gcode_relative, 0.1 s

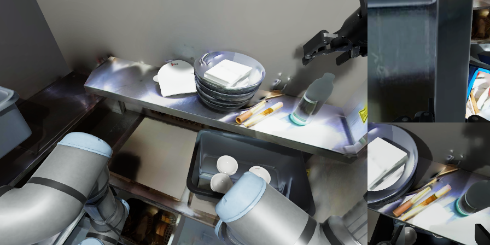R 374 -356 733, 50 0 -87, 2 -100 1, 87. L 211 725 494, 4 10 -99, -36 -93 -10, 10. Camera -91 1 974, 69 0 -72, 2 -100 2

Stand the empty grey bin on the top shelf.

T1 G91 G1 X0.0 Y0.0 Z0.0 A0.0 B0.0 C0.0 S87.1
T2 G91 G1 X0.7 Y0.8 Z-5.9 A0.2 B0.0 C0.0 S0.0
